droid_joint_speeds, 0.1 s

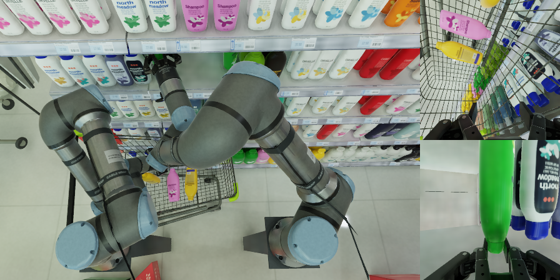R joints -33 -138 -103 61 54 179, 638 140 207, 93 36 -1, -36 93 -1, 28. L joints -63 -181 -129 49 55 -90, 402 189 -341, 38 -44 -81, 88 44 17, 72. Camera -4 -48 948, 37 1 -93, -2 -100 -1

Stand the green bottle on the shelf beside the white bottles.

[-0.06, -0.05, 0.13, -0.08, 0.06, 0.00, 1.00, 0.00, 0.05, 0.03, -0.13, 0.16, 0.12, 0.17]
